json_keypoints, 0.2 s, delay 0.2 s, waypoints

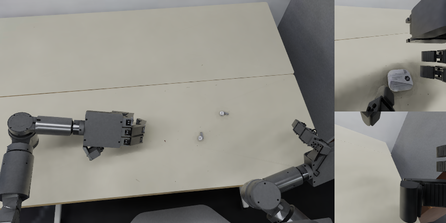R 358 -436 122, 94 -2 -35, 14 94 31, 124, tips -61 -28 152, -103 -169 146, -79 -190 142, -6 -90 64. L 463 151 51, 46 7 -88, 24 -97 5, 70, tips -59 73 136, -71 149 129, -49 176 130, -11 105 32. Camera 58 47 887, 48 -6 -88, -12 -99 0
{"right": {"points": [245.6, -433.5, 163.7, 348.0, -503.8, 99.3, 368.0, -368.4, 144.1], "thumb": [-60.5, -28.3, 151.9], "index": [-102.8, -169.5, 145.9], "middle": [-78.6, -190.2, 142.1], "ring": [-5.7, -90.0, 63.7]}, "left": {"points": [407.2, 142.3, 157.3, 473.8, 107.4, 53.6, 451.9, 194.1, 49.0], "thumb": [-58.7, 72.9, 135.8], "index": [-70.9, 149.2, 128.7], "middle": [-49.3, 176.1, 130.0], "ring": [-11.1, 104.9, 32.5]}}

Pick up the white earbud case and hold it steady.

{"right": {"points": [245.9, -433.8, 163.8, 348.2, -504.2, 99.5, 368.2, -368.8, 144.1], "index": [-102.8, -169.6, 145.9]}, "left": {"points": [413.9, 144.0, 158.9, 479.6, 101.8, 55.7, 460.6, 196.9, 50.4], "thumb": [-58.9, 71.4, 136.7], "index": [-72.2, 151.9, 129.2], "middle": [-50.8, 179.2, 129.9], "ring": [-11.2, 104.9, 32.3]}}
